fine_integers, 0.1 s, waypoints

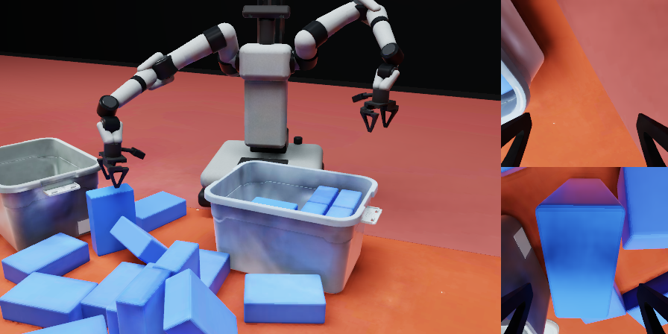R 514 -460 258, 6 -8 -100, 74 68 -1, 89. L 245 429 416, 0 0 -100, -76 64 0, 89. Base. Camera 1972 262 875, -93 -16 -34, -17 99 0
51434,-45971,25815,12280,27963,-763,8935,24460,42867,41554,-13236,28449,-39,8940,0,0,0

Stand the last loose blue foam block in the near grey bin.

51294,-45690,25087,12244,28049,-729,8969,24481,42873,41553,-13137,28557,-115,8926,0,0,-3
